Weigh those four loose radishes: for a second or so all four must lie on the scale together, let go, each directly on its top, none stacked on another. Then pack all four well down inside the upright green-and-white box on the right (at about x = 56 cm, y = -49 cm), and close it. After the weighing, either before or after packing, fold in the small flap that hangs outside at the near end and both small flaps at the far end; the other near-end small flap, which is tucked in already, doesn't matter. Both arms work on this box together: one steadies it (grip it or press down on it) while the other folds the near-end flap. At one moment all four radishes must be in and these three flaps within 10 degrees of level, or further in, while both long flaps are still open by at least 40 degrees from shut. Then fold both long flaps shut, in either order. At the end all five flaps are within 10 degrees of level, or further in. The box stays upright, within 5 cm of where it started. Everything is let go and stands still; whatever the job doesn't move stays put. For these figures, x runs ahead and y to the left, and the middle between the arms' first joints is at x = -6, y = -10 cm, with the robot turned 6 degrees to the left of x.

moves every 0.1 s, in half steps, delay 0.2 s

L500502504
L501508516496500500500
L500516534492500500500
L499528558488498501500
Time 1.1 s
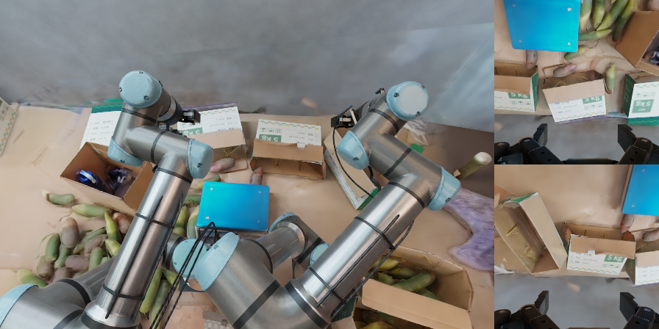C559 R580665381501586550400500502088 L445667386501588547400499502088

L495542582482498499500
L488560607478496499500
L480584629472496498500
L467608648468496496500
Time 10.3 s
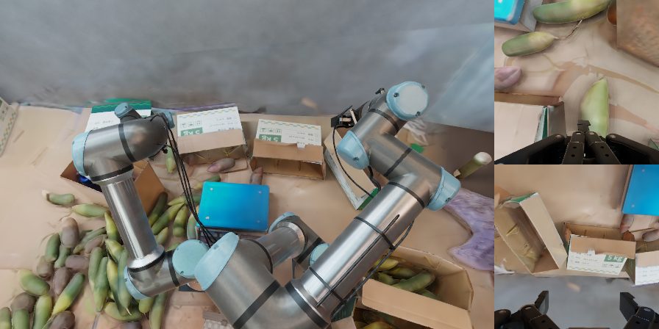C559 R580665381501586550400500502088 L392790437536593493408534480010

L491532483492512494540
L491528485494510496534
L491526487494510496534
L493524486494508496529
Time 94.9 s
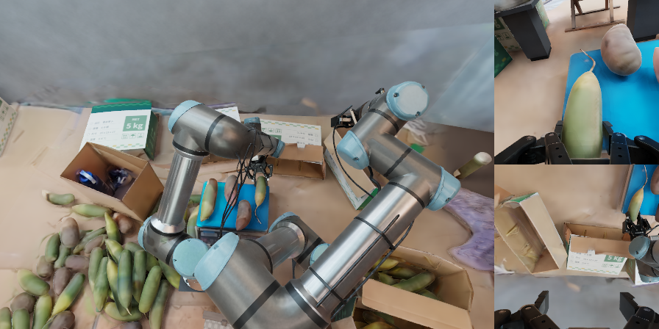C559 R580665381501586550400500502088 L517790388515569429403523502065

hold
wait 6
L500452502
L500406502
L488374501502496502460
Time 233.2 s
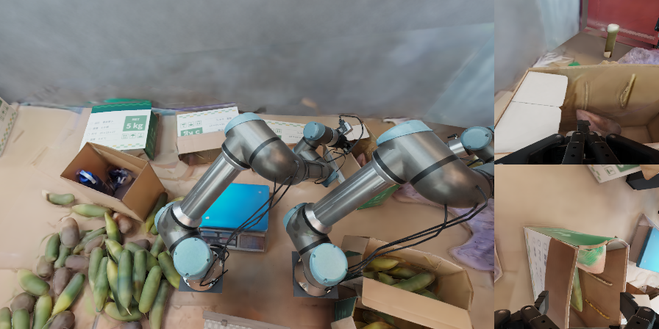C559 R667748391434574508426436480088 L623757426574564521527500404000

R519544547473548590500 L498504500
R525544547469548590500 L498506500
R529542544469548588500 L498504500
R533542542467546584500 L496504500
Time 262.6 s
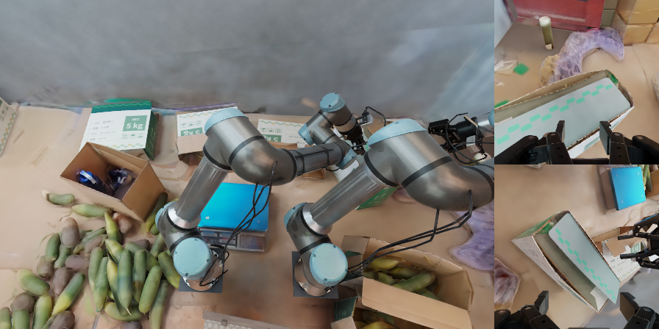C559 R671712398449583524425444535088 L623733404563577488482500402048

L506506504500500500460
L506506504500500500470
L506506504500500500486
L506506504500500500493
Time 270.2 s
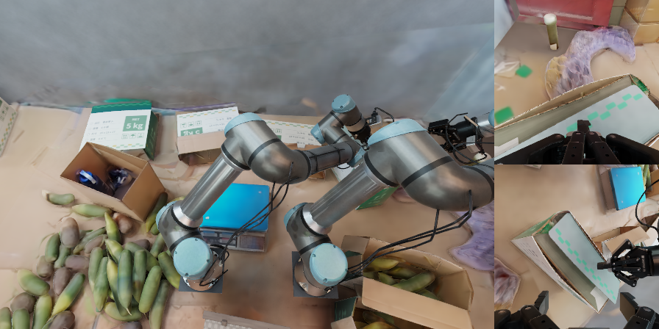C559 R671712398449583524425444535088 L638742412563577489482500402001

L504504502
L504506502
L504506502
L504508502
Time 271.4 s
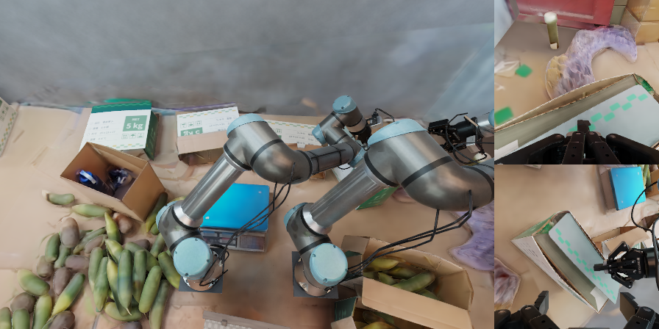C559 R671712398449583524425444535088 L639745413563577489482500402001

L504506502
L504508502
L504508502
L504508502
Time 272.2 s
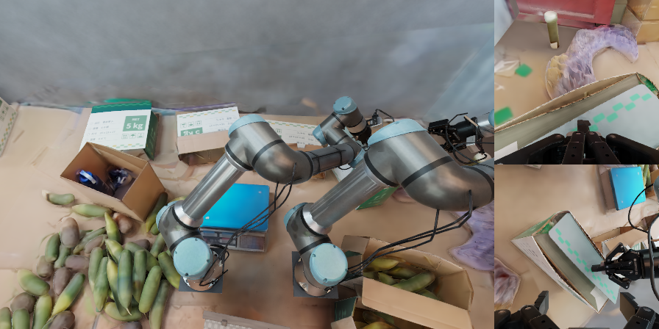C559 R671712398449583524425444535088 L640746413563577489482500402001

L504506500
L504508500
L502508500
L502508500
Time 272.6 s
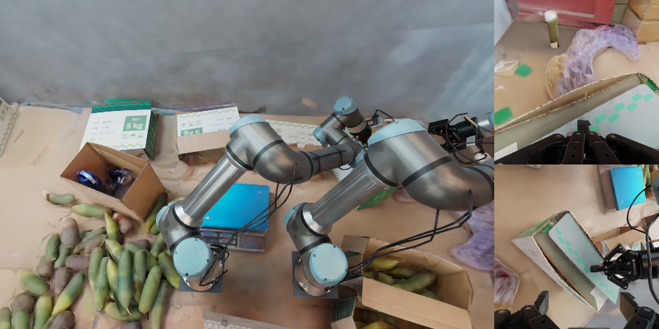C559 R671712398449583524425444535088 L641747413563577489482500402001

L502508502
L502508502
L504508502
L504508502
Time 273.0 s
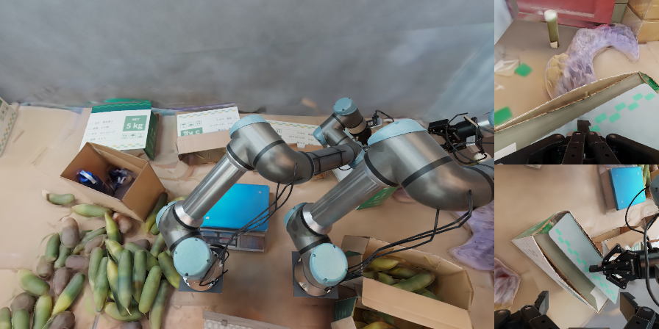C559 R671712398449583524425444535088 L641748414563577489482500402001

L504506500
L502506500
L502506500
L502506500
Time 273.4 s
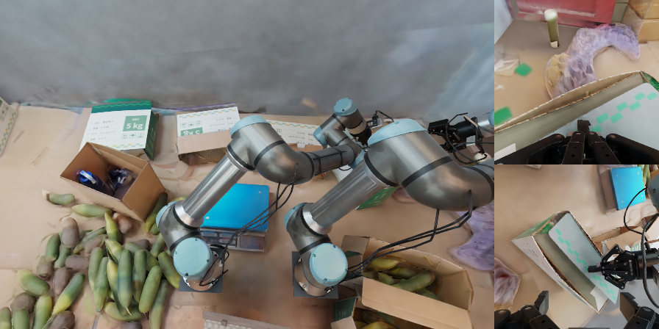C559 R671712398449583524425444535088 L642749414563577489482500402001

L502508500
L502508500
L500508500
L500508500
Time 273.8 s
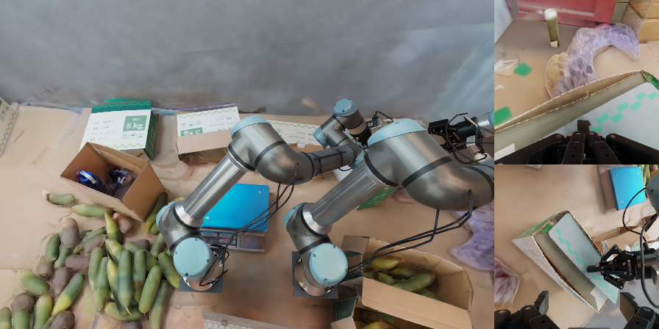C559 R671712398449583524425444535088 L642750414563577489482500402001

L500508500
L500506500
L500508500
L500508500
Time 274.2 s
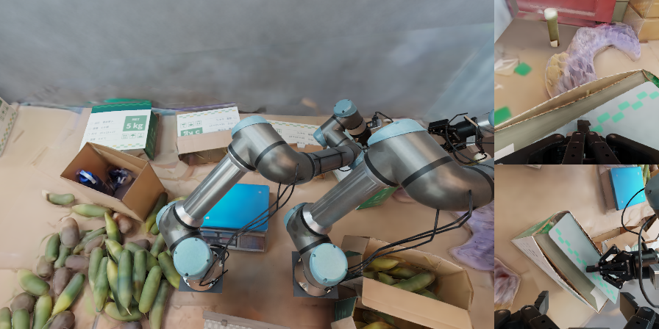C559 R671712398449583524425444535088 L642750414563577489482500402001

L500508500
L500508500
L500508500
L498506500
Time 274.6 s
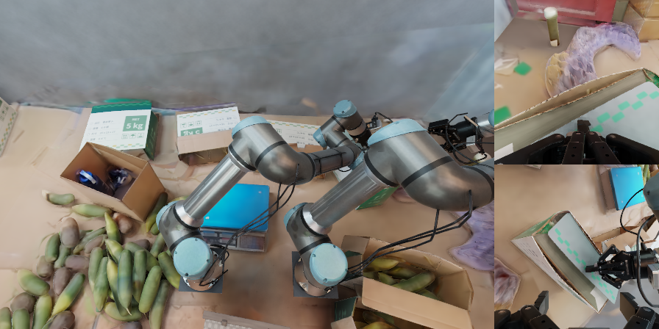C559 R671712398449583524425444535088 L642751414563577489482500402001

L498506500
L498508500
L498508500
L498510498
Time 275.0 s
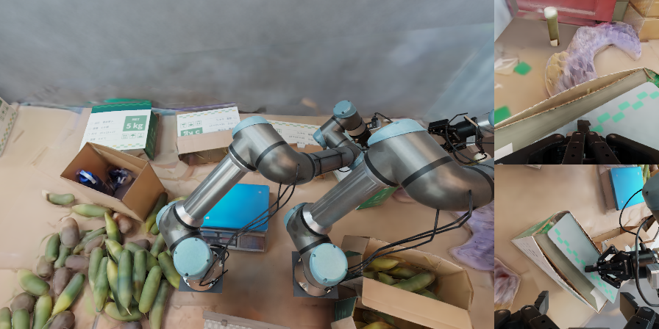C559 R671712398449583524425444535088 L642752414563577489482500402001

L498510498
L498508498
L498508500
L498508500
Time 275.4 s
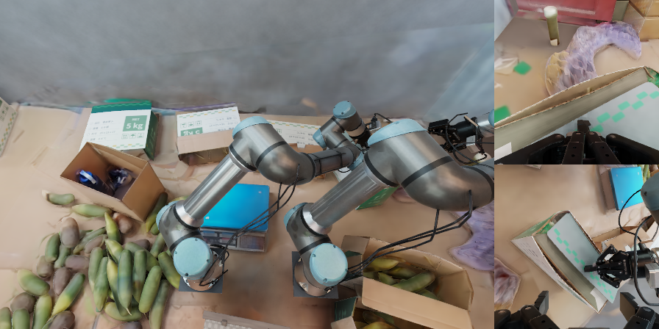C559 R671712398449583524425444535088 L642753414563577489482500402001

L500508500
L500510500
L500510500
L500508500
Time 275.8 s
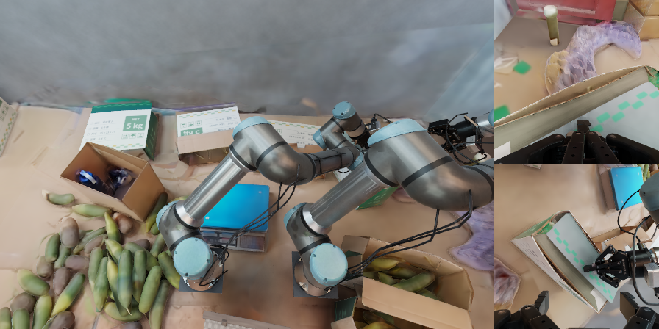C559 R671712398449583524425444535088 L642754414563577489482500402001

L498508500
L498508500
L498506500
L498508500
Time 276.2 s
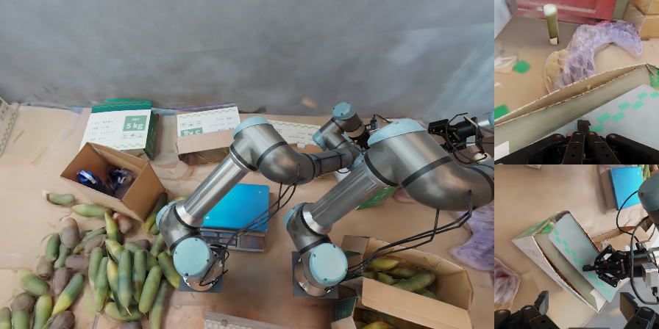C559 R671712398449583524425444535088 L642754414563577489482500402001

L498508498
L498508498
L498510498
L498510500
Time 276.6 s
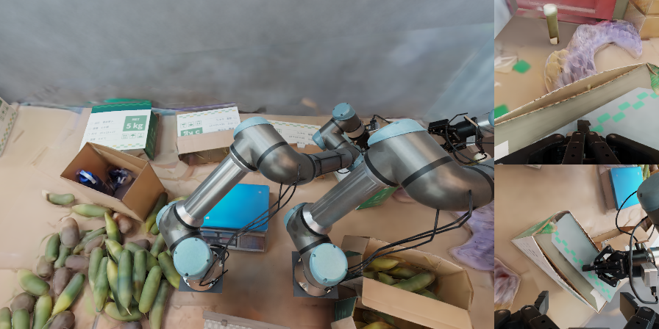C559 R671712398449583524425444535088 L642755414563577489482500402001

L498510500
L498510500
L498512500
L500500500
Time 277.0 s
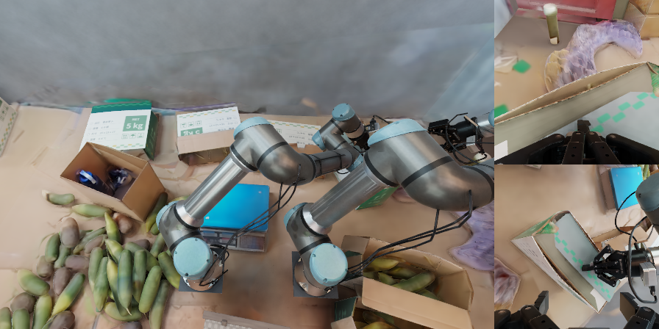C559 R671712398449583524425444535088 L642756414563577489482500402001

hold
L498498500
hold
hold
hold
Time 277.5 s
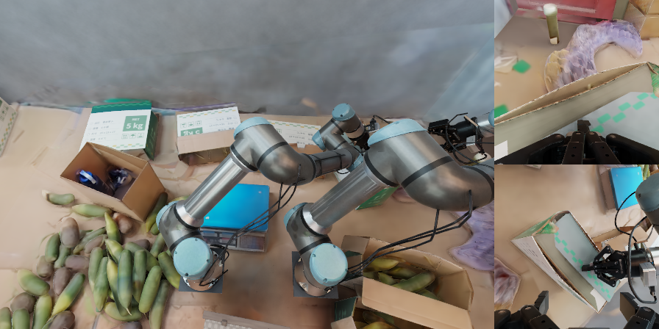C559 R671712398449583524425444535088 L642756414563577489482500402001

L494478498
L492458496
L477430491500500500540
L467406488500500498540
L445394479500500498540
L426388472500500498540
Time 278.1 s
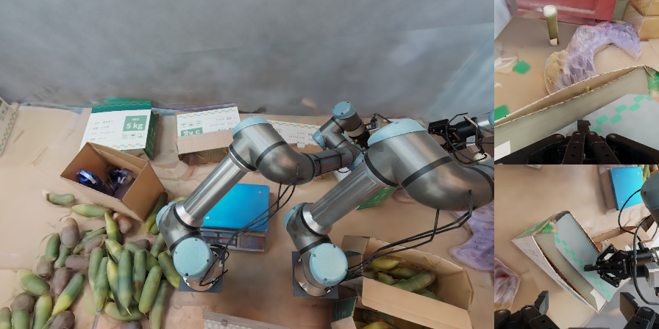C559 R671712398449583524425444535088 L641750413563577489482500402001

L412396467500500500540
L404404464500500500540
L424432472500500500540
L447454481500500500540
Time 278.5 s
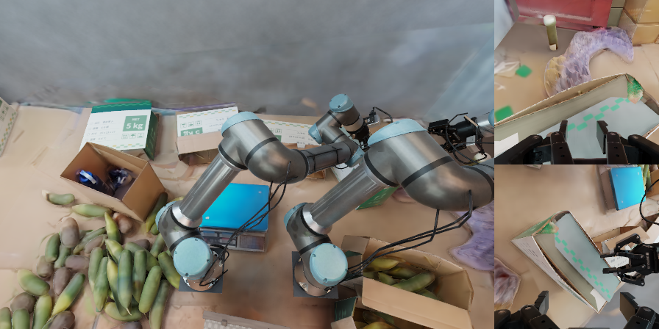C559 R671712398449583524425444535088 L632738410563576488482500402041

L469474488500500500540
L484486495500500500530
L492492496500500500514
L494496498500500500507
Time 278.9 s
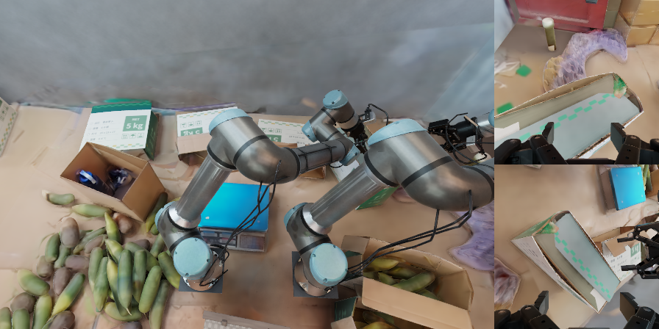C559 R671712398449583524425444535088 L626733408563577489482500402081

L496496500500500500505
L498498500
hold
hold
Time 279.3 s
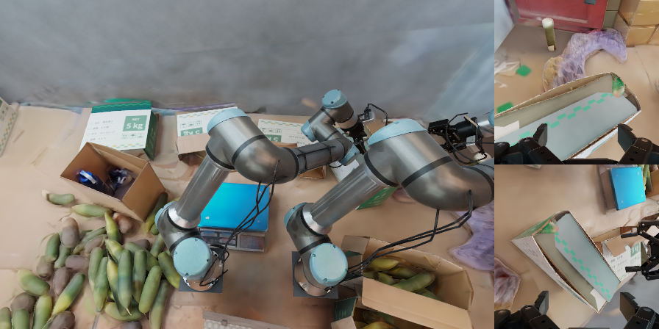C559 R671712398449583524425444535088 L626732408563577489482500402088

hold
hold
hold
hold
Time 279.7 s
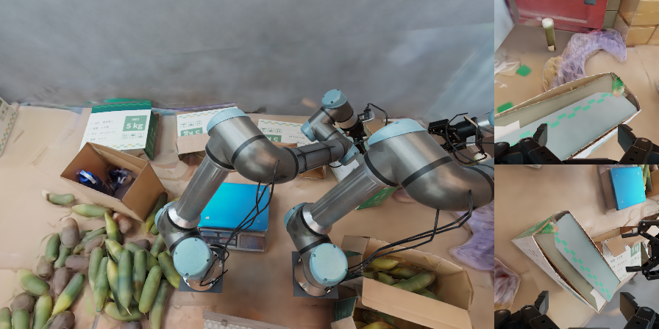C559 R671712398449583524425444535088 L626732408563577489482500402088

hold
hold
hold
hold
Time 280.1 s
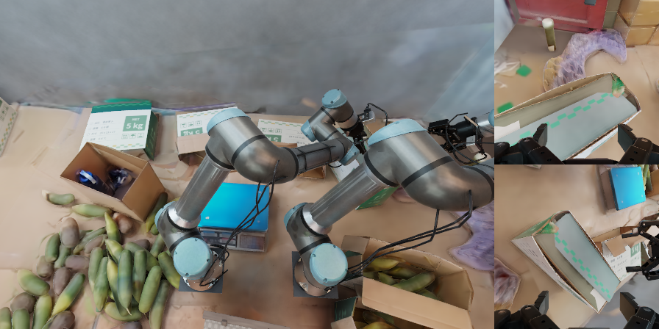C559 R671712398449583524425444535088 L626732408563576489482500402088

hold
hold
hold
hold
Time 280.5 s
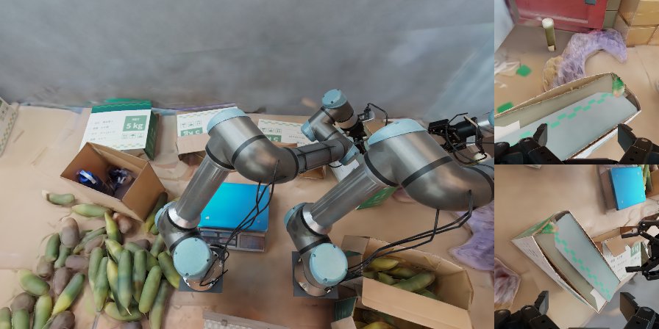C559 R671712398449583524425444535088 L626732408563577489482500402088

done
